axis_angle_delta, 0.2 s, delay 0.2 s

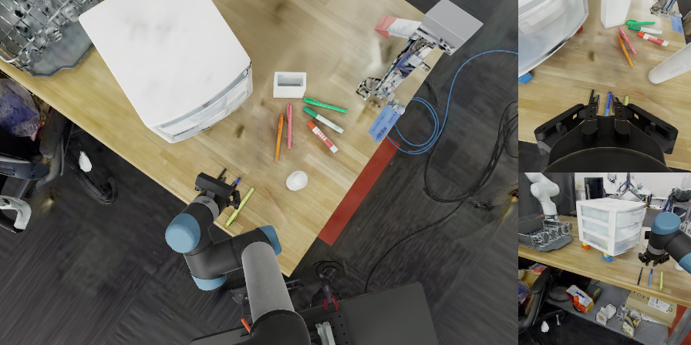R 537 79 67, 36 -38 -85, -63 -77 8, 25. Camera 459 7 1217, 8 -2 -100, -24 -97 0

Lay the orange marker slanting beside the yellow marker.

position: 5.5 -11.6 1.1; rotation: 0.52 0.65 0.55 20.0; gripper: 2.5
